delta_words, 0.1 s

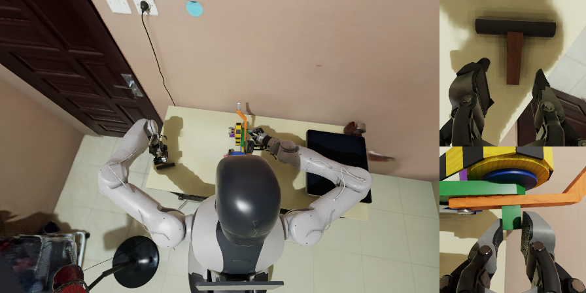R 167 1060 478, -66 41 63, 4 -82 57, 21. L -353 1145 359, 9 96 -27, -96 1 -27, 47. Camera 1227, -1 94 34, 100 1 0

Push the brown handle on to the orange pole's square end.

R right 1 away 1 tipnear 1 cw 1 close 21 L left 3 down 1 cw 1 tipleft 1 close 1
